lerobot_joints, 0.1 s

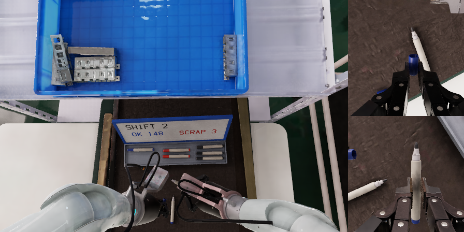R joints 80 -65 -91 70 -92 -38 64, 384 27 95, 10 52 -85, 90 -40 -14, 10. L joints -90 64 82 -78 101 76 -120, 327 91 122, -8 -22 -97, -35 -91 23, 10. Camera 452 25 871, 22 6 -97, 5 -100 -5
{"right_j1.pos": 80.4, "right_j2.pos": -65.3, "right_j3.pos": -90.6, "right_j4.pos": 69.9, "right_j5.pos": -91.8, "right_j6.pos": -37.9, "right_j7.pos": 63.6, "right_grip.pos": 10, "left_j1.pos": -89.6, "left_j2.pos": 64.4, "left_j3.pos": 81.9, "left_j4.pos": -77.8, "left_j5.pos": 101.0, "left_j6.pos": 75.8, "left_j7.pos": -120.3, "left_grip.pos": 10}

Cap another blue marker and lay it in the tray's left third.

{"right_j1.pos": 78.7, "right_j2.pos": -62.2, "right_j3.pos": -89.8, "right_j4.pos": 73.2, "right_j5.pos": -92.1, "right_j6.pos": -34.3, "right_j7.pos": 53.8, "right_grip.pos": 0, "left_j1.pos": -91.0, "left_j2.pos": 62.5, "left_j3.pos": 79.9, "left_j4.pos": -75.3, "left_j5.pos": 96.4, "left_j6.pos": 76.0, "left_j7.pos": -110.6, "left_grip.pos": 0}
